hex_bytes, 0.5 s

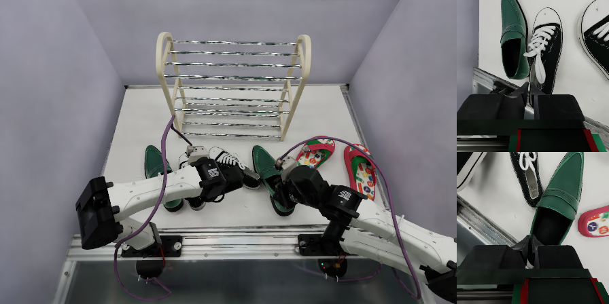R 161 747 262, -51 72 47, 78 16 60, 8. L -133 717 274, -44 74 51, 90 33 29, 6. Camera 855, 0 86 50, 100 0 0

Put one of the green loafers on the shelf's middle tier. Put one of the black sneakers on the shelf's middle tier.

A3261365072A8DB8B1FFFA8462375B70A9AD8EEFFF
